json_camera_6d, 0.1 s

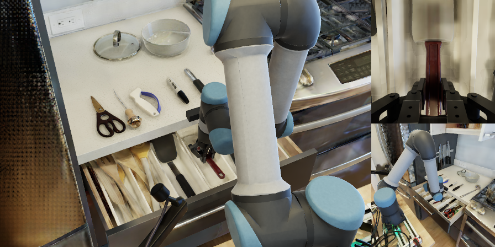R 68 104 1479, -4 65 76, 91 -29 30, 18. Camera 982, 0 -73 -69
{"arm": {"position": [0.068, 0.104, 1.479], "rotation": [-0.411, -0.707, 0.575, 0.910, -0.289, 0.296], "gripper": 0.018}}

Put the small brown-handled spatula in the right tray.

{"arm": {"position": [0.067, 0.106, 1.481], "rotation": [-0.410, -0.717, 0.563, 0.911, -0.288, 0.296], "gripper": 0.000}}
